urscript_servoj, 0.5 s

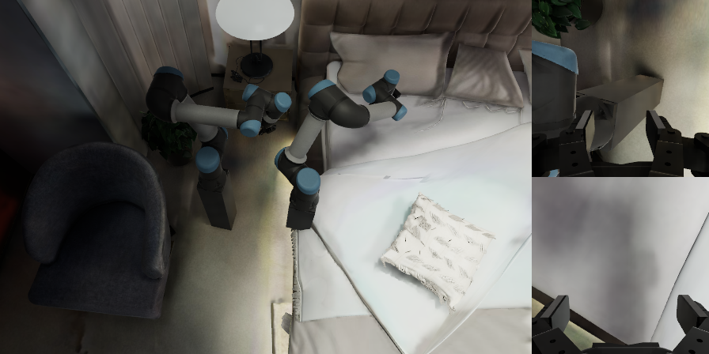R joints -220 -66 96 -120 -90 5, 556 -538 657, 0 1 -100, -71 -71 -1, 85. L joints 94 -112 111 -64 -88 266, 157 44 846, 1 43 -90, 14 -90 -42, 42. Camera -804 -236 2303, 45 11 -89, 23 -97 0
servoj([-3.8417, -1.1517, 1.6777, -2.0939, -1.5657, 0.0862]) # right
rq_move(0) # right
servoj([1.6353, -1.9596, 1.9432, -1.1154, -1.5347, 4.6347]) # left
rq_move(128) # left

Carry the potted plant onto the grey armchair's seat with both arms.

servoj([2.1645, -1.6250, 1.9246, -1.0387, -1.4315, 4.6651]) # left
